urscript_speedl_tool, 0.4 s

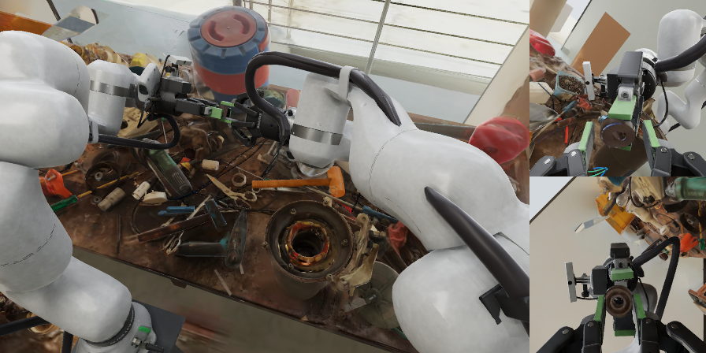R -94 604 625, -87 17 47, -18 77 -61, 34. L -103 611 628, 95 1 -31, -23 -64 -73, 57. Camera 975, 0 81 58, 100 0 0

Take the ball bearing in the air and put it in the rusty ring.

speedl(in_tool([-0.001, 0.000, -0.001, 0.00, 0.00, 0.00]), a=5) # right
rq_move(255) # right
speedl(in_tool([0.001, 0.000, -0.002, 0.00, 0.00, 0.00]), a=5) # left
rq_move(94) # left
